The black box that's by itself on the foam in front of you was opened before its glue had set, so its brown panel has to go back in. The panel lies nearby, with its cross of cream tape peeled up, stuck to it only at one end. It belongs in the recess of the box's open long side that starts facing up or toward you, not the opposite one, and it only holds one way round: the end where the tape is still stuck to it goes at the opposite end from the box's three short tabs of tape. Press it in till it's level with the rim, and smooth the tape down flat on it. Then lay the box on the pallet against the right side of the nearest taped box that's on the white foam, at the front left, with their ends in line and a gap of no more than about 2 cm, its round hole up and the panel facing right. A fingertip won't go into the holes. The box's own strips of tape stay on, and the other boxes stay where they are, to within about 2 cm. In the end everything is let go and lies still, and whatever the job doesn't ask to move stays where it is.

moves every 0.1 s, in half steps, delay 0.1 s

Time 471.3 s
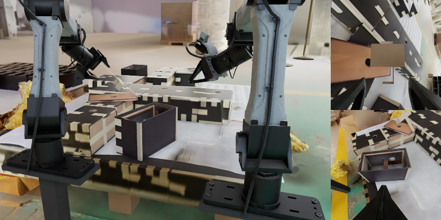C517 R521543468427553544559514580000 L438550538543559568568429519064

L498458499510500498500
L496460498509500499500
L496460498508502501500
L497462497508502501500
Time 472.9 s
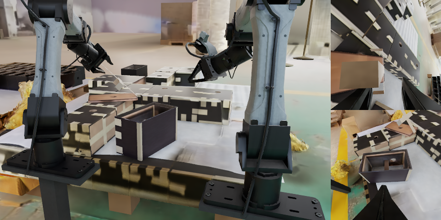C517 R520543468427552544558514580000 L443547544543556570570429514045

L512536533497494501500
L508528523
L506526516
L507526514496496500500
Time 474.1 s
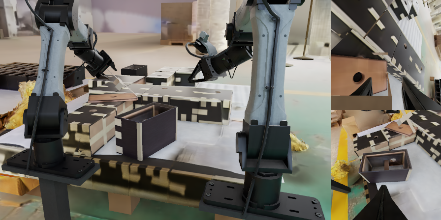C517 R521543468427552544558514580000 L445553549541558570570430517045

hold
hold
L500500500500500500460
L500500500500500500460
L500500500500500500479
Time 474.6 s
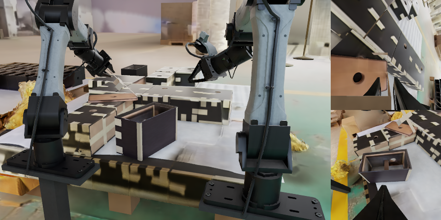C517 R521543468427552544558514580000 L445553549541558570569430517012

L499504497
L496504498
L496504498
L499504497
L498482495
L497460492
L509438458503486497499
L522420427511472494499
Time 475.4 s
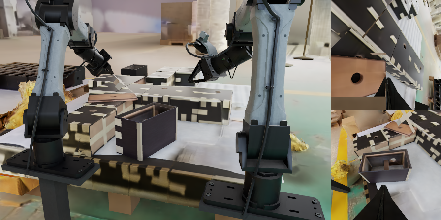C517 R521543468427552544558514580000 L445552549541559570569430518002

L534416395515460491499
L542416385518454488499
L535430380519450486499
L525448378515446485499
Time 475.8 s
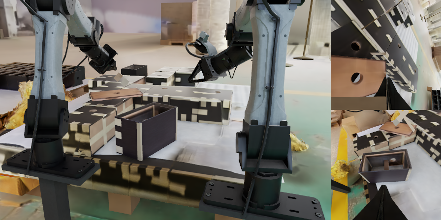C517 R521543468427552544558514580000 L452544533530552580564427524002

L518458380515442485499
L513456382518440484499
L509454382520438484499
L504452382520436483499
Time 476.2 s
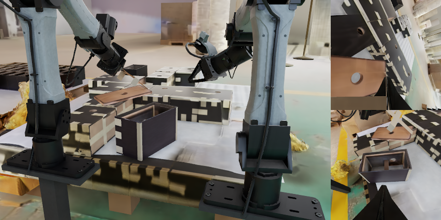C517 R521543468427552544558514580000 L461541512513546588554422533002

L493456404520442484499
L483464423518448488499
L471474444513456490499
L475482452511464494499
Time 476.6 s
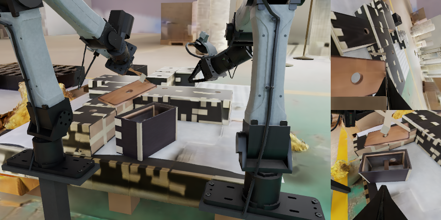C517 R521543468427552544558514580000 L466536498496539592542417537002

L475482468509474495499
L477484477508484497499
L478486486506488496499
L484488487505492498499
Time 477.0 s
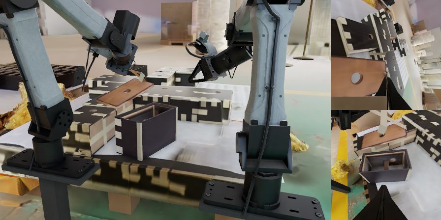C517 R521543468427552544558514580000 L465535495487537592537416539002

L488488488505496498499
L490488487
L493490491
L496494494
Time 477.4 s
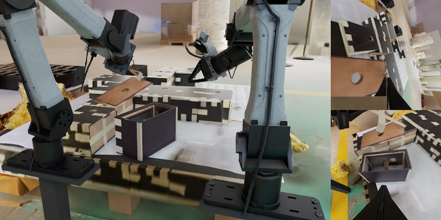C517 R521543468427552544558514580000 L463534494485535592536415538002

hold
hold
hold
hold
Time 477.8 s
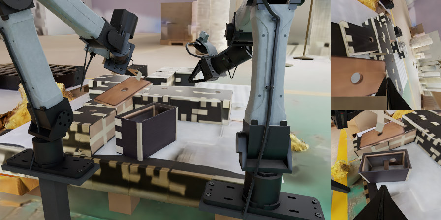C517 R521543468427552544558514580000 L463534493485535592536415538002

hold
L540506487503492499499
L579514473507484499499
L589522464505484498499
L569518466505482498499
L539504475509482495499
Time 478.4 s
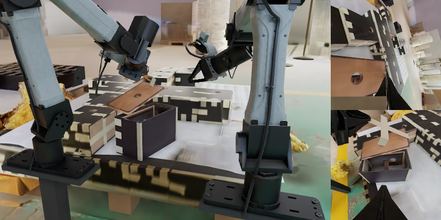C517 R521543468427552544558514580000 L476538487485535592537415538002

L529500484509484495499
L513504490505488498499
L508504497505490498499
L504504500504492500499
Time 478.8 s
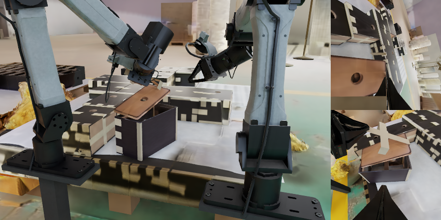C517 R521543468427552544558514580000 L481540482482533593534414537002

L502510501501494503499
L501510503
L500508504
L502510505
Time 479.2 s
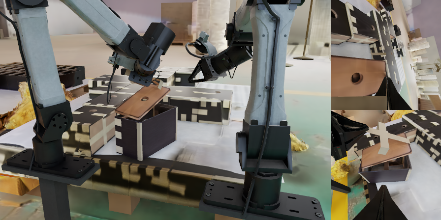C517 R521543468427552544558514580000 L481540482480532593532413537002

L502510505
L502510505
L502508505
L503504503
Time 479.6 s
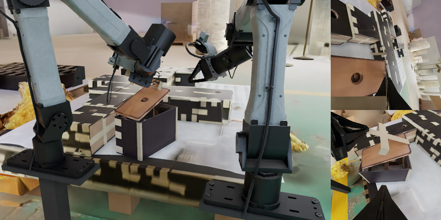C517 R521543468427552544558514580000 L481541482480532593533413537002

L503498503
L503494503
L503492503
L501494503
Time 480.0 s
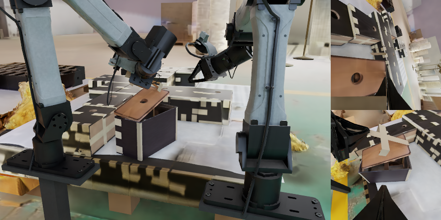C517 R521543468427552544558514580000 L481541482479532592533414538002

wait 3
L505500493500502500499
L507502488500506500499
L510502481500508500499
L510504476500508500499
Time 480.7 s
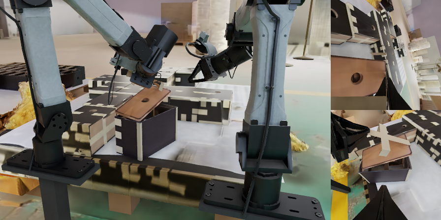C517 R521543468427552544558514580000 L483541482480532593534413537002

L507504473500510500499
L504504471500508500499
L498504473500508500499
L500508474498508499499
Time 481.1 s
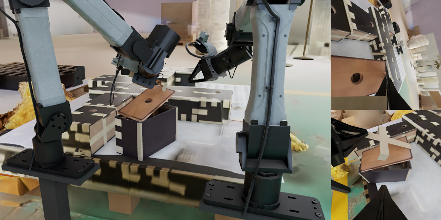C517 R521543468427552544558514580000 L485540479483531594535413535002

L499510478498508499499
L500512480498508499499
L498516484497506501499
L497518486496506500499
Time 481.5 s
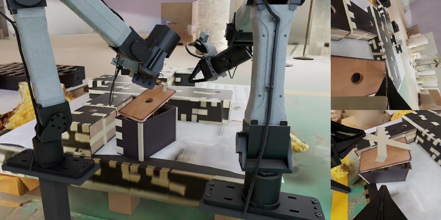C517 R521543468427552544558514580000 L485540477484530594536413534002

L497522488496506498499
L494526489495506496499
L492526492492506494499
L489526495491508492499
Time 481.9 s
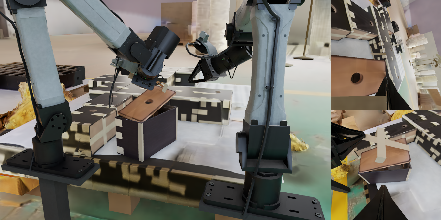C517 R521543468427552544558514580000 L485541477485530594536413534002

L486528496488508488499
L486530498487508486499
L485532500484508487499
L485532500483508489499
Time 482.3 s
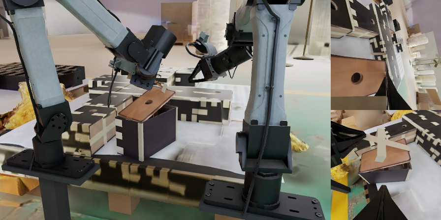C517 R521543468427552544558514580000 L484542478487533594532412535002

L489530500483508495499
L493530497483506504499
L498528499482506507499
L501528503482504512499
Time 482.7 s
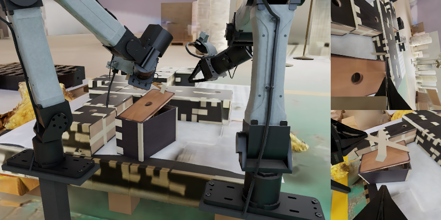C517 R521543468427552544558514580000 L483543479488538592529413540002

L503528508482504512499
L502528510483502510499
L501526509483502508499
L501524509483502508499
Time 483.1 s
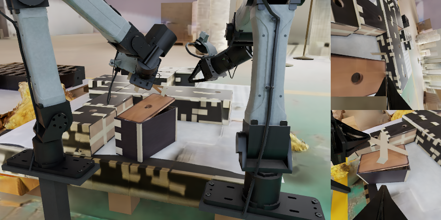C517 R521543468427552544558514580000 L484545480487544589534418545002

L502520510487502505499
L504516510490502504499
L503512508493502501499
L500510506496502500499
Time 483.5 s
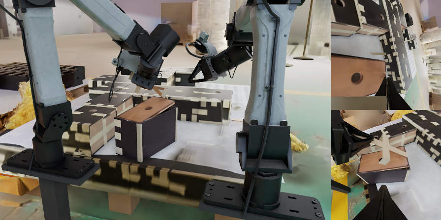C517 R521543468427552544558514580000 L485546482485547587536421549002

L498510504
L498510504
L498510504
L498510504
L499510502
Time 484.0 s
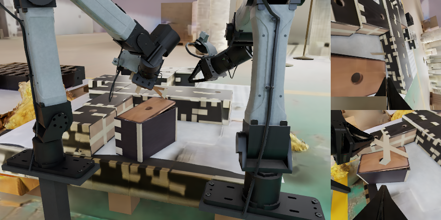C517 R521543468427552544558514580000 L485546482485548587536421549002

L497508501
L498508499
L498508499
L498508499
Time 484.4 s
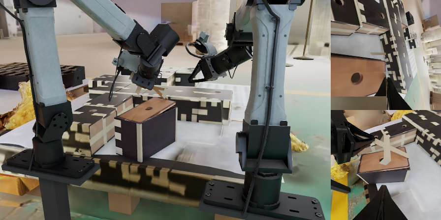C517 R521543468427552544558514580000 L485546482486548587537421550002

L498508499
L498506499
L497506497
L497506497
L497506497
L499506497
L497506497
L493506495497500501499
L491506492497498503499
L491508492494498504499
L491510492491498505499
L494512493491500507499
L499512497491502507499
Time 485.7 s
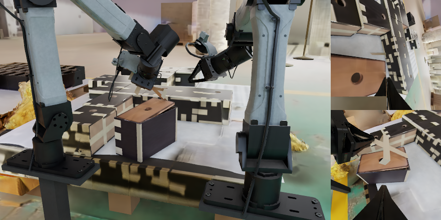C517 R521543468427552544558514580000 L484547482485549586536422551002

L502516501488502508499
L504518502485502509499
L506520502485502509499
L505522504485502509499
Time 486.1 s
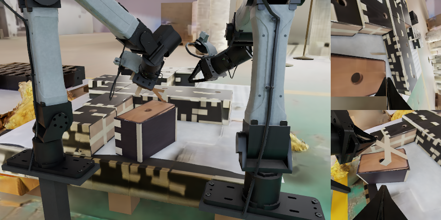C517 R521543468427552544558514580000 L485548483484552584538425554002

L505524504487502510499
L505526504487502510499
L505524504488502508499
L505522504489502506499
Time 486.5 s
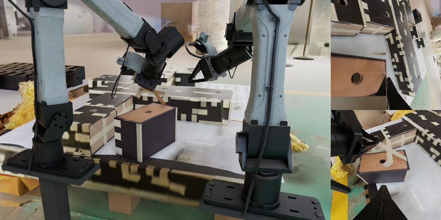C517 R521543468427552544558514580000 L486549485482555582540428557002

L503514503492502503499
L502508501497504503499
L503508499497504503499
L503508497496504505499
